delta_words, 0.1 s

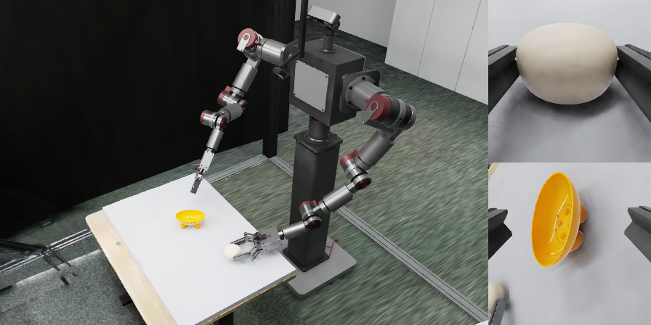R -230 1232 1555, -37 70 -61, -17 59 79, 82. L -45 1324 1292, -94 30 -16, -17 1 99, 67. Camera 1346, 0 56 83, 100 0 0

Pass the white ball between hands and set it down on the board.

R right 0 tipaway 0 close 40 L open 15
